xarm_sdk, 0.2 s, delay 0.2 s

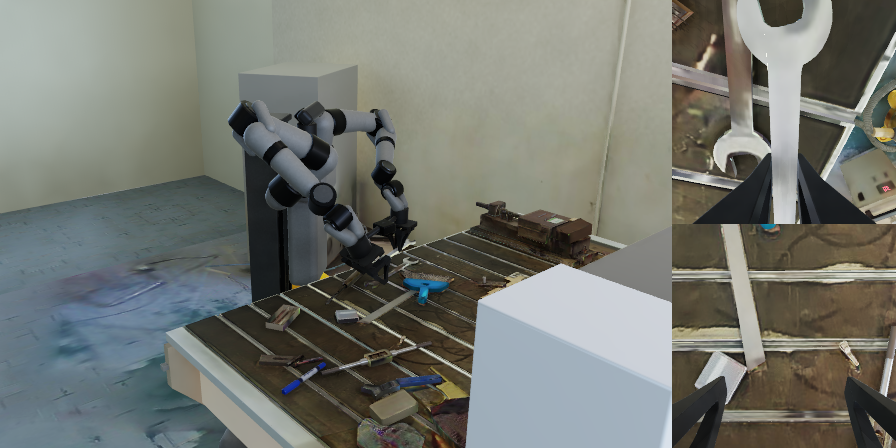R 293 -380 155, 31 39 -87, 77 -64 -1, 74. L 307 66 52, -1 0 -100, -92 39 1, 15. Base. Camera 492 -1821 822, -19 92 -34, 98 20 0
right.set_servo_cartesian([293.2, -379.8, 155.2, -179.5, -29.8, 50.1])
right.set_gripper_position(702)
left.set_servo_cartesian([307.2, 65.8, 52.4, 179.4, 0.0, -113.2])
left.set_gripper_position(140)
base.move(0.0, 0.0, 0.0)

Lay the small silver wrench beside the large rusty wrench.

right.set_servo_cartesian([293.4, -379.8, 155.1, -179.4, -29.8, 50.2])
right.set_gripper_position(705)
left.set_servo_cartesian([296.8, 56.9, 32.0, 180.3, -0.5, -114.9])
left.set_gripper_position(0)
base.move(-0.1, 0.0, 0.0)
